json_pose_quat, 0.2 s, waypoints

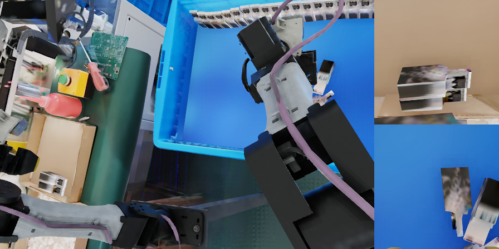R 363 -49 163, 38 7 -92, 3 -100 -7, 43. L 130 575 322, -12 5 -99, -20 -98 -3, 81. Camera 147 -192 882, 11 48 -87, 6 -88 -47
{"right": {"position": [0.363, -0.049, 0.163], "rotation": [0.035, -0.980, -0.008, -0.196], "gripper": 0.043}, "left": {"position": [0.130, 0.575, 0.322], "rotation": [0.020, -0.993, 0.100, 0.061], "gripper": 0.081}}

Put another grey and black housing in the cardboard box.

{"right": {"position": [0.354, -0.061, 0.129], "rotation": [-0.005, -0.986, -0.020, -0.164]}, "left": {"position": [0.106, 0.585, 0.310], "rotation": [0.003, -0.988, 0.105, 0.116], "gripper": 0.066}}
